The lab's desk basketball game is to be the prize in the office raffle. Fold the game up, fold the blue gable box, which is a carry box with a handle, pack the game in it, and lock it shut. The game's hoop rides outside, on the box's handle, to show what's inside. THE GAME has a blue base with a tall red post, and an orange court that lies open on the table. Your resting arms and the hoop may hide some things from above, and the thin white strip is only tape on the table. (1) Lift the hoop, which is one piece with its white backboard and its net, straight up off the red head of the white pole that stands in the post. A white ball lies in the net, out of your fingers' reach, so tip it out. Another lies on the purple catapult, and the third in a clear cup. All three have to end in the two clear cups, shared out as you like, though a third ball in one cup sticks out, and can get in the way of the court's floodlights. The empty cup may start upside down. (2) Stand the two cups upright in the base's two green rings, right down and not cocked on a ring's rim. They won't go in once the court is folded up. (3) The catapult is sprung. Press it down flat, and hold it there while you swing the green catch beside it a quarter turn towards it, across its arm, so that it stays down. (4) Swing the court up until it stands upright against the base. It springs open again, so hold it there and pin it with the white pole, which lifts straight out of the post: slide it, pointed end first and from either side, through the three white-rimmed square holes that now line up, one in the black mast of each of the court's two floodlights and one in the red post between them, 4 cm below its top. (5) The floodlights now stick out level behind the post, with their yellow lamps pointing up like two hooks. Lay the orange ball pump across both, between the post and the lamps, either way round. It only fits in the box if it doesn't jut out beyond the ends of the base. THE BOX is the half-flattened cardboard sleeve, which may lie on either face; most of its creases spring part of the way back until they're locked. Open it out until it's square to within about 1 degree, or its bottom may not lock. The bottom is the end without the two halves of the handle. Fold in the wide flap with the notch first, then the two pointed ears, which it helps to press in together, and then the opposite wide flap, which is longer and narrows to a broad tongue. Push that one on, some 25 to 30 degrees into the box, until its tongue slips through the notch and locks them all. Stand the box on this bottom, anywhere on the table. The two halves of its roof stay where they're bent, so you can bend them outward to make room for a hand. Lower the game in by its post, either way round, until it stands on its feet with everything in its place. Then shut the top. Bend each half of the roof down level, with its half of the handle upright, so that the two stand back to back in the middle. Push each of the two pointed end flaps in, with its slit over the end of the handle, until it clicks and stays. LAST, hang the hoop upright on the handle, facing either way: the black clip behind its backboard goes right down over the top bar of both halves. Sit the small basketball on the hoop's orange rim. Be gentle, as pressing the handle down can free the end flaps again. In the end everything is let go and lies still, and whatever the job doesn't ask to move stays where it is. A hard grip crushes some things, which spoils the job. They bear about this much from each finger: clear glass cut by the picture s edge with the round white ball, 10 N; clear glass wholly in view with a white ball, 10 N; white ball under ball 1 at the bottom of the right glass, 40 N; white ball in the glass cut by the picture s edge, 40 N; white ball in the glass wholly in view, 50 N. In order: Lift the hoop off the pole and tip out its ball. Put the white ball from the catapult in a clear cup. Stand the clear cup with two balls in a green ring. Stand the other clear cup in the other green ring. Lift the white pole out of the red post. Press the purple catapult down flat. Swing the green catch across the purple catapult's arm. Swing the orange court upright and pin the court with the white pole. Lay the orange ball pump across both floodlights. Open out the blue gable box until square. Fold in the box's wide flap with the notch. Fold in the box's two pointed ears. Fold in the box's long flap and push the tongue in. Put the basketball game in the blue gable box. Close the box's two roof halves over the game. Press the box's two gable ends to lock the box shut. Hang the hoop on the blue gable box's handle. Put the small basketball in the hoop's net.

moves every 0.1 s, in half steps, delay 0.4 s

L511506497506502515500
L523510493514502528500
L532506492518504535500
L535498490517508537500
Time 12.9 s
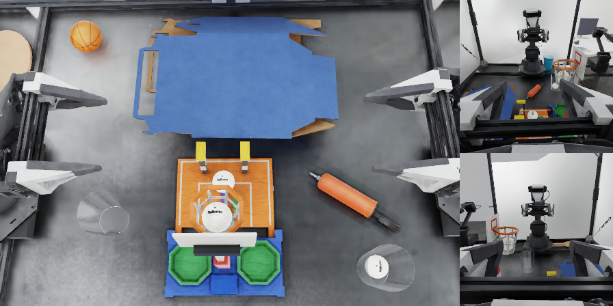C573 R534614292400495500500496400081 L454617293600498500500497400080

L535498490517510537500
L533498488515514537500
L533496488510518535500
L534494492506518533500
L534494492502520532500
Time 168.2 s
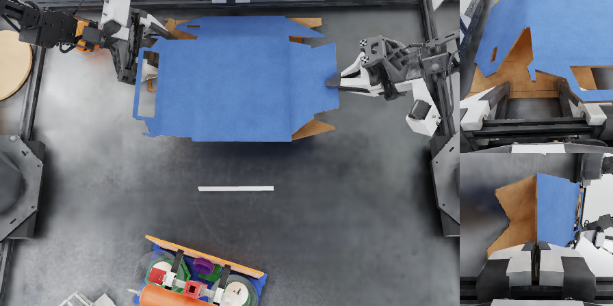C573 R535666333416554500554584498002 L464692363589546498498500400070

R498496506 L494506498
R498498506 L494506498
R499498504 L494506498
R500498506 L494506498
R500498506 L496506499
R500498506 L494506498
R499498504 L494508498
L494506498
L494506498
L494506498
L494506498
L494506500
L494506498
R499492508 L494506498
R499482516 L496506499
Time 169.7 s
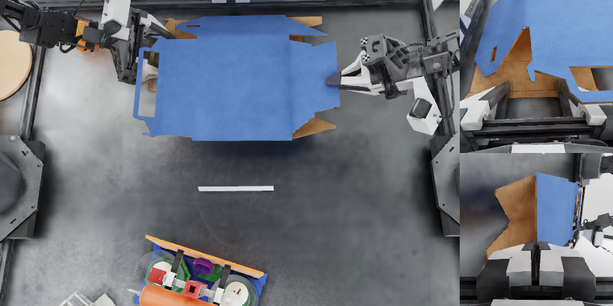C573 R535665334415553500553585498002 L464692363589546498498500400070

R499478523 L497506497
R501476523 L496506499
R502478526 L494506498
R503480524 L495508496
R502482526 L497506497
R501484523 L495506496
R502486526 L496506499
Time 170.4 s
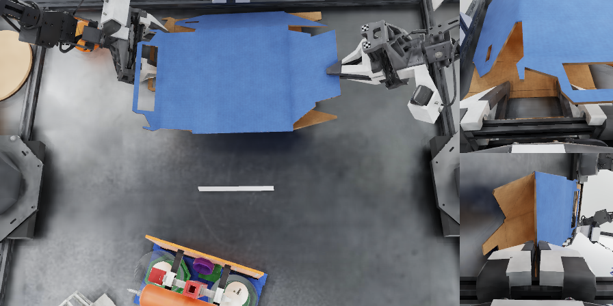C573 R535661339415553501553585498002 L463692364589546498498499400070

R502490526 L497508497
R501490528 L495506496
R501494528 L497506497
R501496528 L495508496
R501498528 L497506497
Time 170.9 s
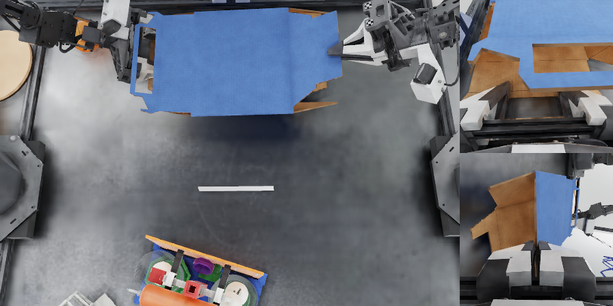C573 R535656345415552502552585498002 L463692364589546498498499400070

R502498526 L496506499
R502502526 L497506497
R501502515 L495508496
R499502515 L495506496
R500504513 L497506497
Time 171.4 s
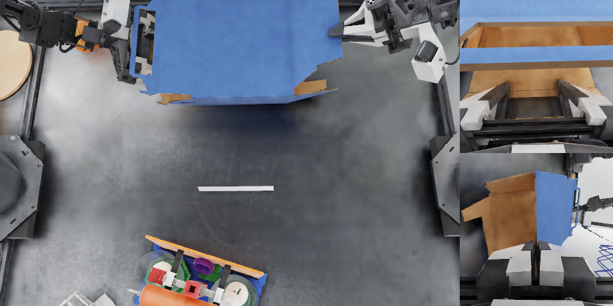C573 R535654352415552502552585498002 L463692364589546498498499400070

R499504508 L495506496
R499506508 L495506496
R501504511 L495508496
R500506506 L495506496
R500506506 L496506499
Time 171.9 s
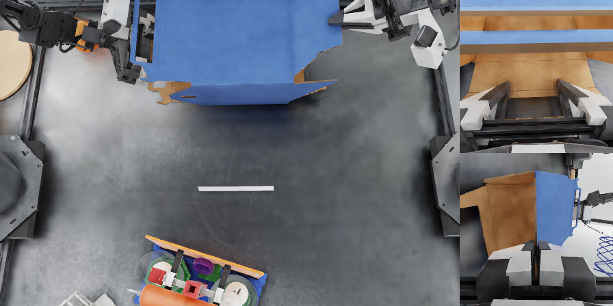C573 R535653357415552502552585498002 L463692364589546498498499400070

R500506506 L497506497
R501506504 L497506497
R500506500 L495506496
R499506497 L495506496
R500506494 L496506499
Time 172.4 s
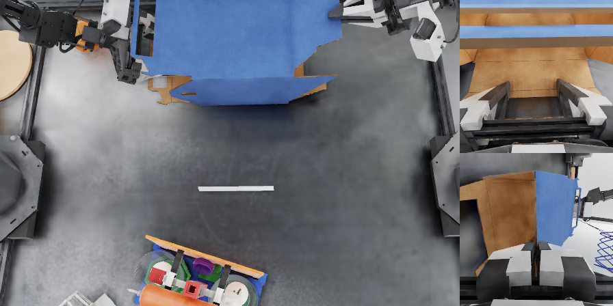C573 R535653360415552502552585498002 L463692364589546498498499400070

R498506493 L497506497
R498504493 L497506497
R501506492 L495506496
R498506493 L495506496
R498504493 L497506497
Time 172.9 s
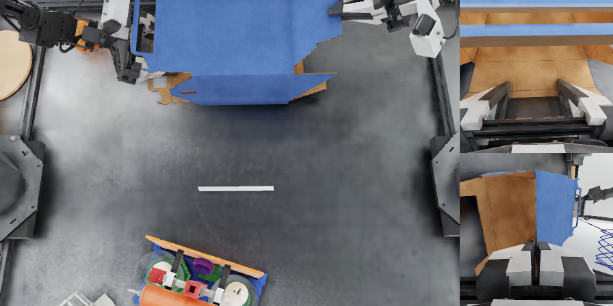C573 R535653361415553502553585498002 L463692364589546498498499400070

R498504493 L497506497
R498504493 L495506496
R498502493 L497506497
R500502494 L497506497
R499502496 L494506498
R497500495 L495508496
R499502496 L497506497
R499500496 L495506496
R499502496 L495508496
R499502496 L495506496
L497506497
R499500497500500500515 L495506496
R497500497500500500515 L495506496
R498500499503498499525 L497506497
R501498504502500501516 L495506496
R502498507502500501508 L497506497
R502496507 L497506497
R502496507 L495506496
R501496504 L495508496
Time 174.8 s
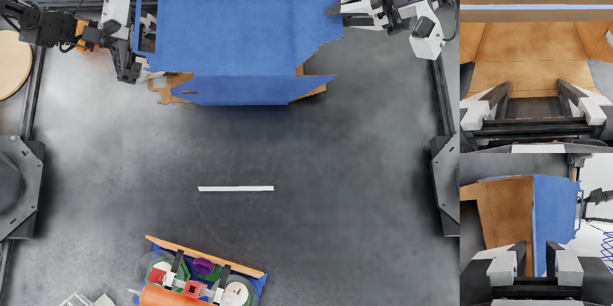C573 R535654360415553500553585497029 L463692364589546498498499400070

R503494505 L494504498
R507492504 L493504496
R520486502 L487500496
R533478502 L480496496
R544470502 L462480494
R549466499 L444466492
R532476498 L434446491
R516488497 L435430487
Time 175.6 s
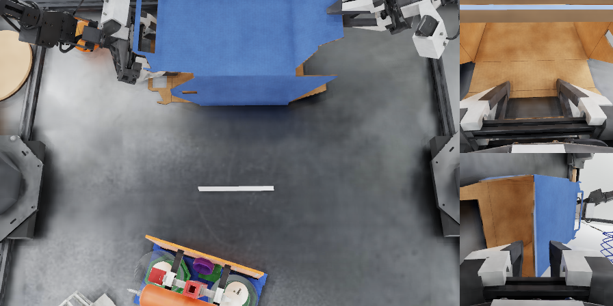C573 R537653360415553500553585497029 L463692364589546498498500400070

R505496497 L437426479
R501498496 L457442484
R499496496 L461444483494498494500
R501496496 L459440482485494493500
R501498496 L467444485475490492500
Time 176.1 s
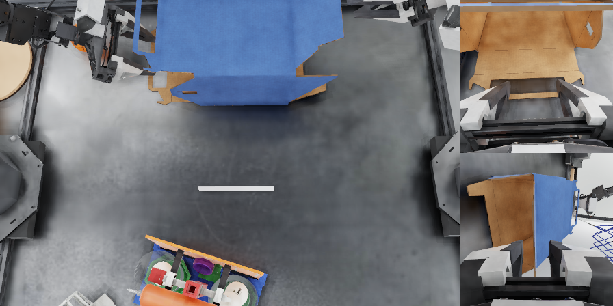C573 R543649361415553501553585498029 L451686361587549497497499400070

L477452493469486492500
L492464493461486489494
L500466494459486489494
L501468498459486489494
L502472501459486489500
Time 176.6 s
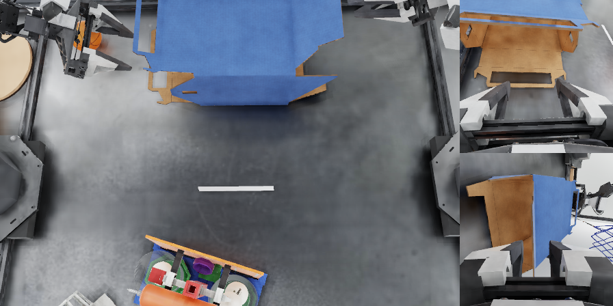C573 R544648360415553501553585498029 L443677359588547496501489401070

L503472503460486487495
L503474505459484489500
L503474505458484488495
L504474506459484489500
L502474507458482488495
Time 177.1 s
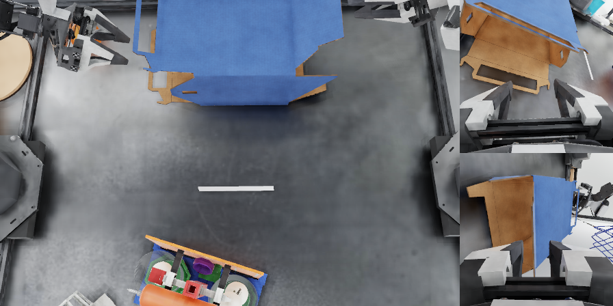C573 R544649360415553501553585497029 L442673356591539491510455411061

L502474507458482488500
L503476505458484488500
L503478503458484488500
L501478503458484488495
L501478503458484488495
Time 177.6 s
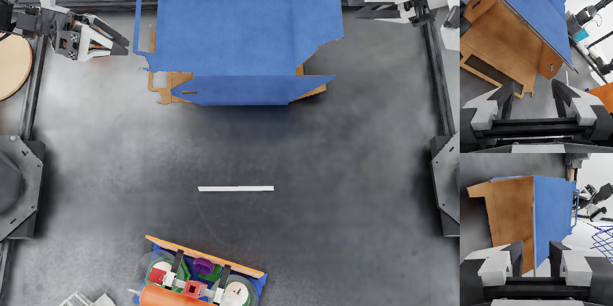C573 R544649360415553501553585497029 L443669356595531490517428432054

L500478500457484490494
L501478498455484489500
L501478498455482489495
L500476500458482488500
L500476500458484488495
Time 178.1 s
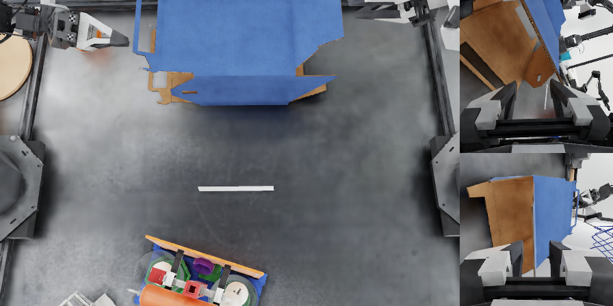C573 R544649360415553501553585497029 L444666357597523493518410461048

L500474500458484488500
L500478500473490491500
L499480497490494492500
L500484500499498496500
L499484497
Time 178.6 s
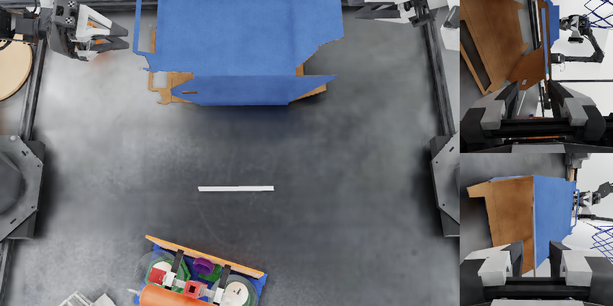C573 R544649360415553501553585497029 L445664357598517497517402492042

L499484497
L500482500
L500488500
L500490500
L498496499
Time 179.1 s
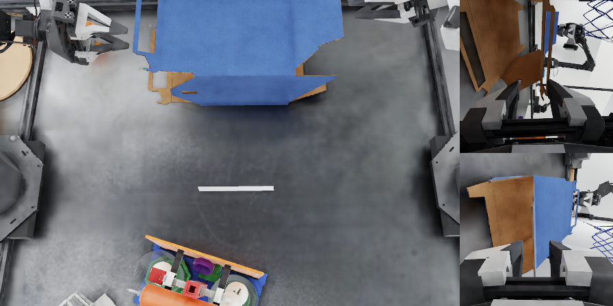C573 R544649360415553501553585497029 L445663357599515499515401500041

hold
hold
hold
hold
hold
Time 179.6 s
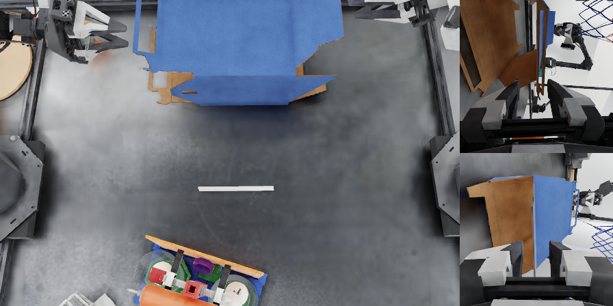C573 R544649360415553501553585497029 L445662357599514499514401500041

L518494514
L535490528501498498500
L552490534
L563498527
L567506520
L564510517
L547508511
L541508509
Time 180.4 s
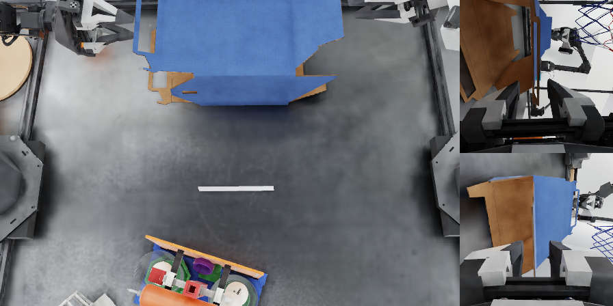C573 R544649360415553501553585497029 L450660361599513501513401500041

L537510510
L537510510
L534508507
L525508506
L522508505
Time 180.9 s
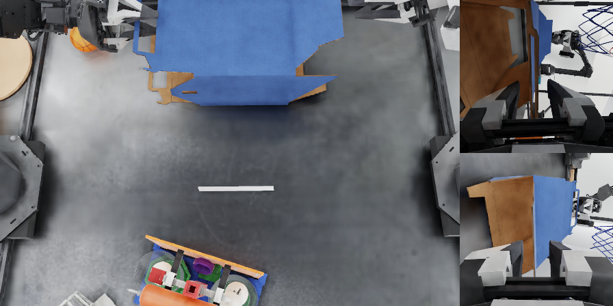C573 R544649360415553501553585497029 L460660363599513501513401500041

L522508503
L525506502
L523506501
L520504504
L516506503
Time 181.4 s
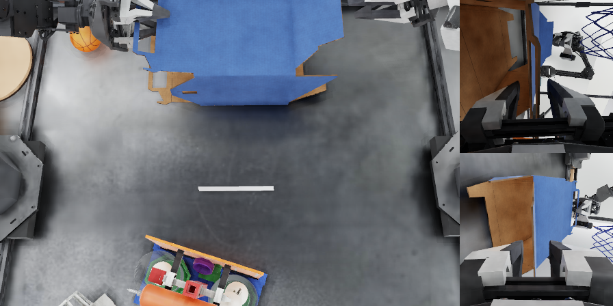C573 R544649360415553501553585497029 L464661363599513501513401500041

L512506502499500502491
L512504502500500500491
L510506503500502500494
L508504501
L508504502
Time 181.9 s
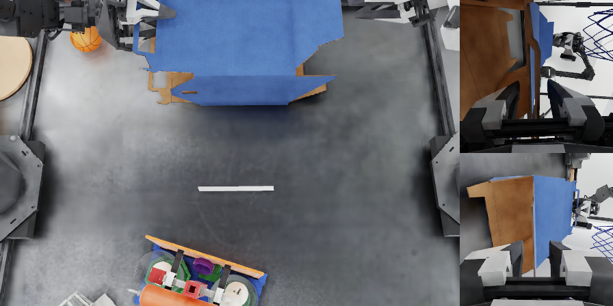C573 R544649360415553501553585497029 L467661364599513501513401500037

L508504501
L506504500500502500484
L504502499499502502484
L503500499500500500490
hold
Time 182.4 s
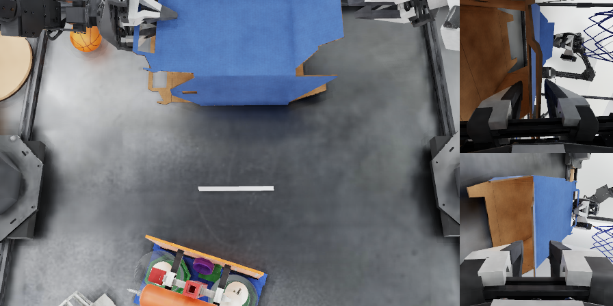C573 R544649360415553501553585497029 L468661364599513501513401500032

hold
hold
hold
L500502500500500500485
L500502500500500500485
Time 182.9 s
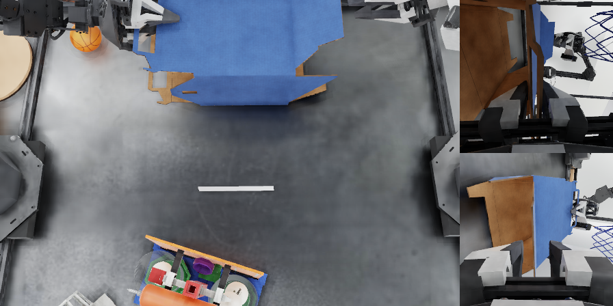C573 R544649360415553501553585497029 L468662364599513500513401500016

L498502499500500500495
hold
hold
hold
hold
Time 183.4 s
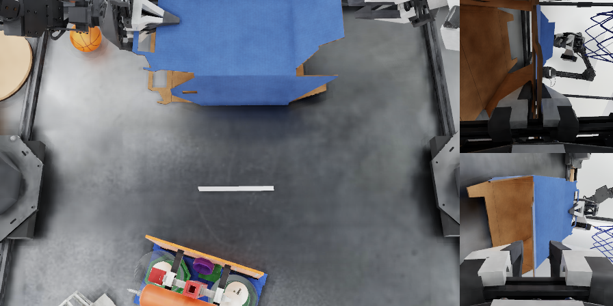C573 R544649360415553501553585497029 L468662364599513500513401500002

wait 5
R500500500498502499500 L492500479500502500499
R499504496496502501500 L481500460
R501510485485508501500 L476498446499504502499
R499518477473512504500 L473496443499506502499
R499522470467516506495 L474496439499506502499
R500526466462518506495 L471496440500506500499
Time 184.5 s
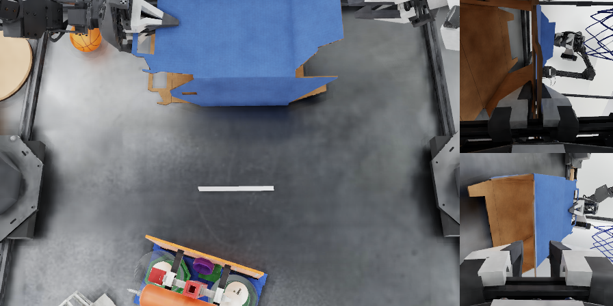C573 R544649360415553501553585497029 L467662362599513500513401500002

R502526463460518506494 L473494443
R500526462460518506500 L473496443500504500499
R500528462458518505495 L471494442500504500499
R500528462458518505500 L471494440500506500499
R502530463456518505500 L481494462
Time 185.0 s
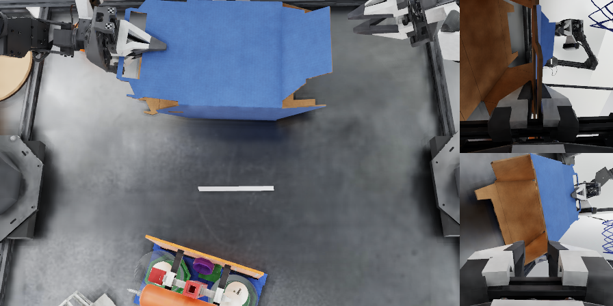C573 R544653354413550499548583471024 L461663348599514496514401500002

R500528462456516505500 L491496482
R500530462456516505494 L498496493
R499532460456516505494 L499496497
R499532460455516502494 L498496499
R499534460453516501500 L499496497
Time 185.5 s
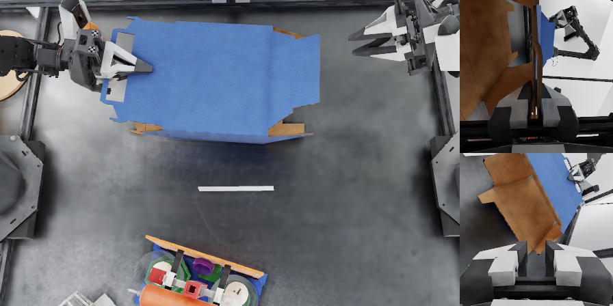C573 R544658346411546497539571442019 L457662339599514493514401500002

R499534458453514501500 L499496497
R499534458455514502500 L499496502
R499532458456514500500
R499532458454514500500
R497532457454512498495
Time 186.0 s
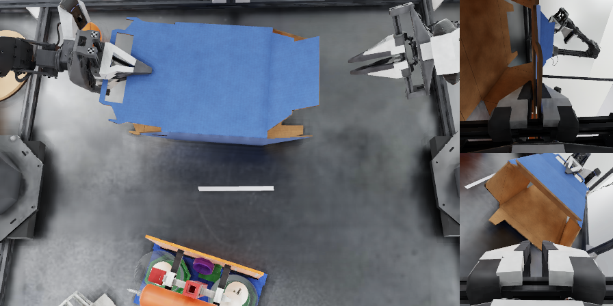C573 R545663340410543496529553420012 L457662339599514493514401499002

R498534455456512498495
R496536454461510498500
R495540452463510498500
R490544453469508498496
R485548449473506498500
